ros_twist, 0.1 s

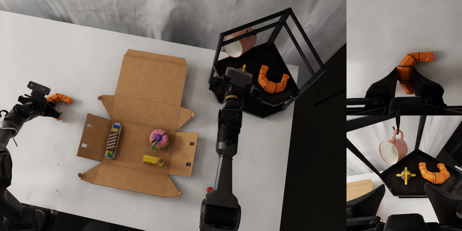R 567 -284 230, 75 -9 -65, -12 -99 0, 99. L 422 390 26, 51 -1 -86, -18 -98 -9, 36. Camera 122 -165 1272, 27 6 -96, 21 -98 0

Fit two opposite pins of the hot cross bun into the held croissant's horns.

right_twist: {linear: {x: 0.023, y: -0.007, z: -0.016}, angular: {x: 0.00, y: 0.00, z: 0.00}}
right_gripper: {position: 0.100}
left_twist: {linear: {x: 0.000, y: 0.000, z: 0.000}, angular: {x: 0.00, y: 0.00, z: 0.00}}
left_gripper: {position: 0.000}
